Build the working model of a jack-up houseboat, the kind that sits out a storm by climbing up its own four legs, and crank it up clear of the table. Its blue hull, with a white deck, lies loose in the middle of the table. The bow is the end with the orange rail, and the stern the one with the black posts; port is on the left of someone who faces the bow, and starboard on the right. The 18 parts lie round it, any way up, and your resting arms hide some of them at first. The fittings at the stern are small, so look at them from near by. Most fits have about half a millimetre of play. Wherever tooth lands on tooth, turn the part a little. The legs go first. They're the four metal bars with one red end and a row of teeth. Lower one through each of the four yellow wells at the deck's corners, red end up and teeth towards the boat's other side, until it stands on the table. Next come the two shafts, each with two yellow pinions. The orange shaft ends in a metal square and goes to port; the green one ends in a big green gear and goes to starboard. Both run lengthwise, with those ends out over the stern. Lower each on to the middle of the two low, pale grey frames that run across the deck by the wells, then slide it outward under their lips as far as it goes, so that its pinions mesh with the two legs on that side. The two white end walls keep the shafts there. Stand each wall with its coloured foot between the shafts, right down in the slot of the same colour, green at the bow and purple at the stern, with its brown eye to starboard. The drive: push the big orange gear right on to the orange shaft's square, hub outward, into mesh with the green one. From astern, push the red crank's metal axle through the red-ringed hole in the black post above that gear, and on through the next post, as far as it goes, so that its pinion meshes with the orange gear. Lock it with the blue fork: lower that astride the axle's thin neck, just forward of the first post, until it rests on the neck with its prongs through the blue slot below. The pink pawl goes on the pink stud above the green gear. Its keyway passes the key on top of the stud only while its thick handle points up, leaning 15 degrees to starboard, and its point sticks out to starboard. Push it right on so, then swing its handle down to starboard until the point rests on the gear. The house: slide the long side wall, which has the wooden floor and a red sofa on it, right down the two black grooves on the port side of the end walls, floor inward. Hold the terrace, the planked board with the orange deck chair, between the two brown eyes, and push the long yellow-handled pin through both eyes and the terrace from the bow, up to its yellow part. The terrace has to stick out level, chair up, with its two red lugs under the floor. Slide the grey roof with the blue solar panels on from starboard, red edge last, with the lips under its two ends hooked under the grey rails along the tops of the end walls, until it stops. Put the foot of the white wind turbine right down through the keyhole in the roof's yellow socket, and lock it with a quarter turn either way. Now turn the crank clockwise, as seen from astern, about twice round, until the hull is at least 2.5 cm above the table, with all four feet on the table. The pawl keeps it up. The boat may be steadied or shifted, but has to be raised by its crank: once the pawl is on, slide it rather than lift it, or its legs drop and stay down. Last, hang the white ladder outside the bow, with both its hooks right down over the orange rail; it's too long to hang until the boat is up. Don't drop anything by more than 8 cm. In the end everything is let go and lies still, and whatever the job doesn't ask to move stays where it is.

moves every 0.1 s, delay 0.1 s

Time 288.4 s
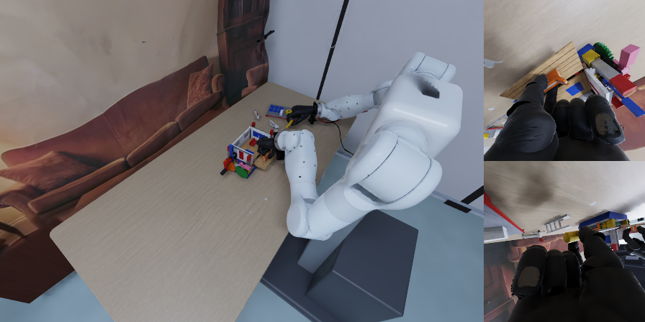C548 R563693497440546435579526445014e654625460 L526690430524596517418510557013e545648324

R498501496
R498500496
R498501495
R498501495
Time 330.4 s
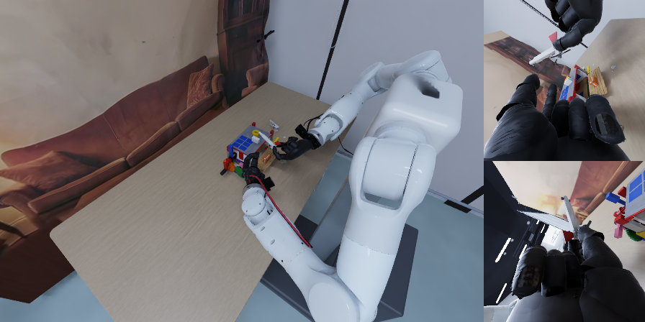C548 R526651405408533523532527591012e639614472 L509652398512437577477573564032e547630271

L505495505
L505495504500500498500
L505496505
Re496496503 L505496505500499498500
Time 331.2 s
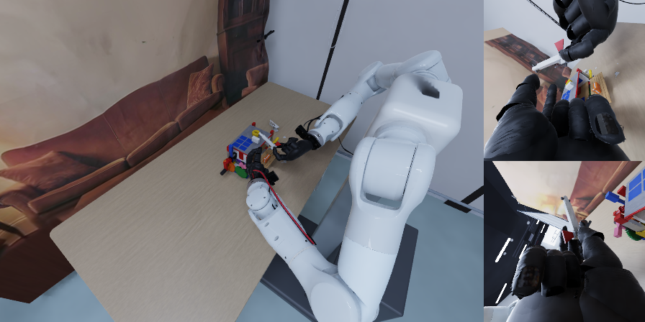C548 R526651405408533523532527591012e638613472 L512650401509437577479574563032e548631271

hold
hold
hold
hold
L505495507
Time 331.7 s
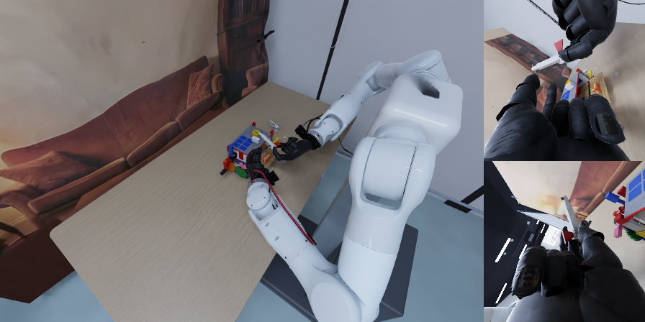C548 R526651405408533523532527591012e638613472 L512650401508437577479574563032e549632271

L509491513
L509490511
L506492509500500500500
L505493509
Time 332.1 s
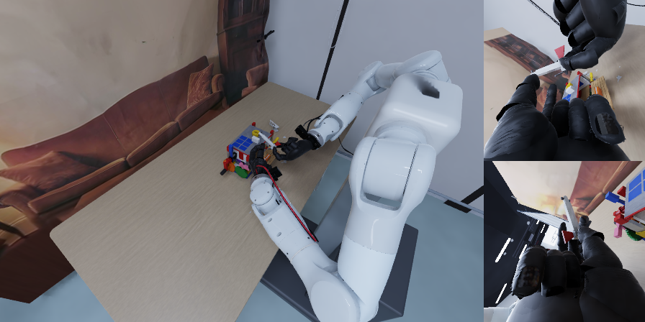C548 R526651405408533523532527591012e638613472 L515648404508437577480575563032e549633273

L506492509
L504494507
L504495506
L503495505
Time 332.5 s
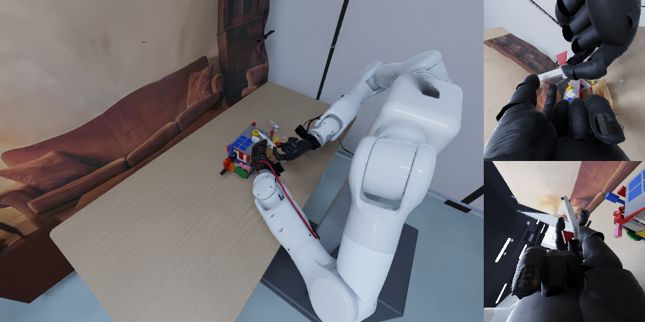C548 R526651405408533523532527591012e638613472 L517646407507437578480575563032e550634274

L504495506
L503495506
L502496504
L501498502500499501482
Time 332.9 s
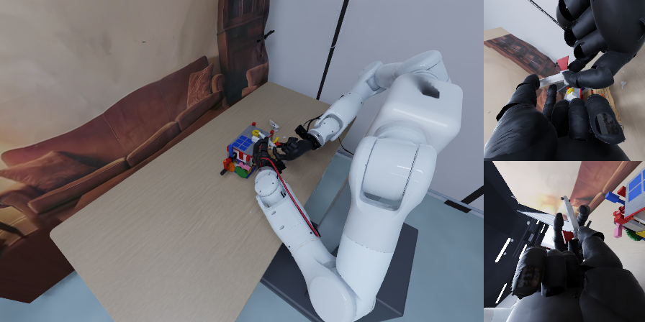C548 R526651405408533523532527591012e638613472 L518644409507437577480575563032e550635275

L500499501500499501482
L500499500500500500494
hold
hold
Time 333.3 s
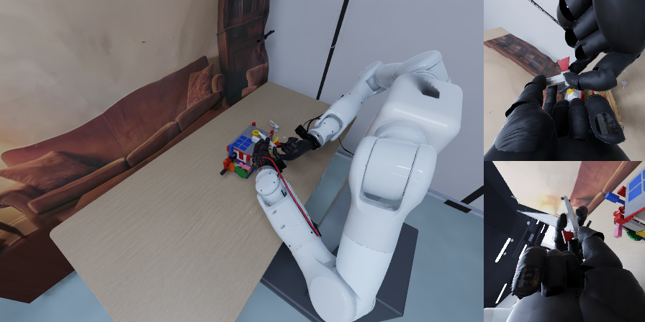C548 R526651405408533523532527591012e638613472 L518644410507437578479575563016e550635276

hold
hold
L500499500500500500484
L500500500500500500484
L500500500500500500492
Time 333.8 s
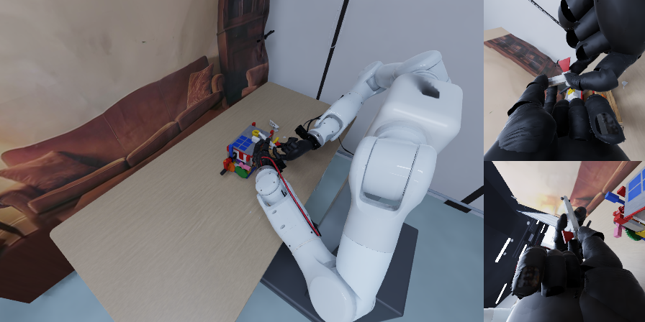C548 R526651405408533523533527591012e638613472 L518644410507437578479575563011e550635276

L500500500500500500492
L500500500500500500492
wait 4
R500500500500500500520
R500500500500500500520
R500500500500500500513
hold
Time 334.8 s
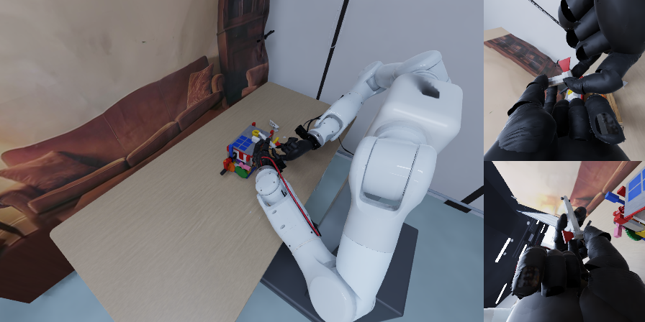C548 R526651405408533523533527591025e638613472 L518644410507437578479575563011e550635276

hold
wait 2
R509492500
R517484499
R520481499
